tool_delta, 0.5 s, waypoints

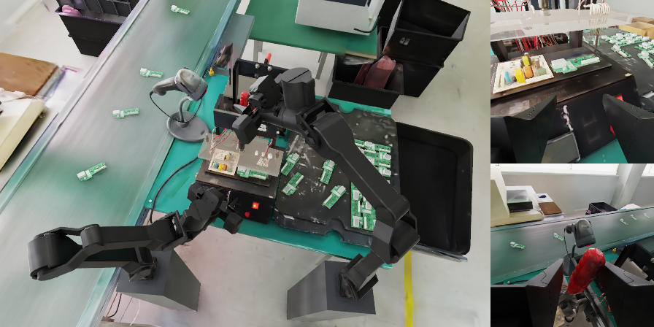R 5 553 489, -70 38 60, 62 -8 78, 35. L -34 835 362, 58 38 72, 78 0 -62, 51. Camera 942, 2 87 50, 100 -2 0

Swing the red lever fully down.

R491474493500500470496 L500500500500500500499
